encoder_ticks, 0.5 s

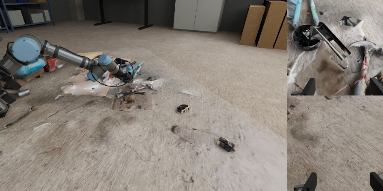R joints -72 -54 -112 -77 82 14, 378 -366 424, 48 0 -88, 3 -100 2, 88. L joints -91 -142 -68 -22 114 -35, 904 278 107, 58 40 -71, 64 -76 10, 87. Camera 561 -932 688, 33 80 -50, 93 -38 0
1230,1433,775,1168,2986,2210,88,1018,429,1274,1794,3342,1648,87

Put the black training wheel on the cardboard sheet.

1230,1433,775,1168,2986,2210,88,1033,419,1362,1647,3362,1533,88
